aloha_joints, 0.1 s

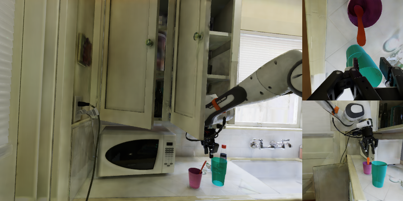R joints -2 9 -16 -108 -10 126 95, 597 -230 186, 8 -21 -98, 95 -29 14, 38. Camera 89 503 476, 84 -54 0, -54 -84 5
[-0.041, 0.161, -0.286, -1.888, -0.167, 2.202, 1.650, 0.45]

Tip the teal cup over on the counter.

[-0.046, 0.022, -0.310, -2.128, -0.379, 2.458, 1.455, 0.45]
